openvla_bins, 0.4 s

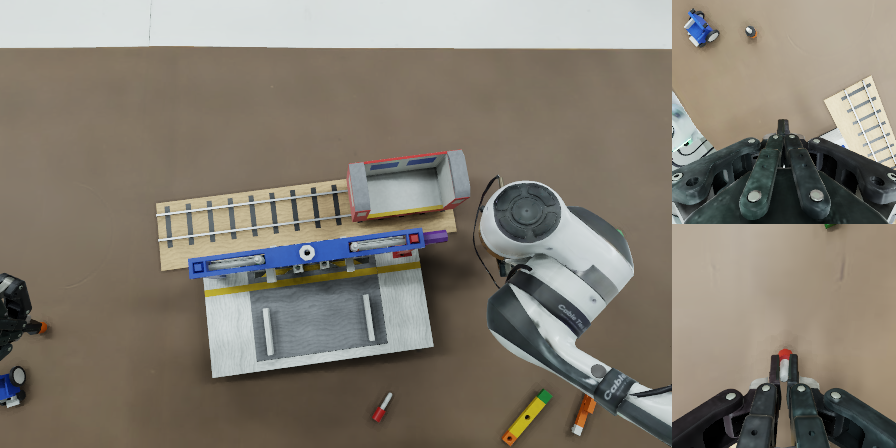R 297 33 838, 25 13 96, 7 99 -15, 8. L -395 130 596, -1 15 99, 38 -92 15, 0. Camera 873, 1 -15 -99

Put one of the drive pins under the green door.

107 128 65 109 108 133 1 174 135 121 146 151 200 85
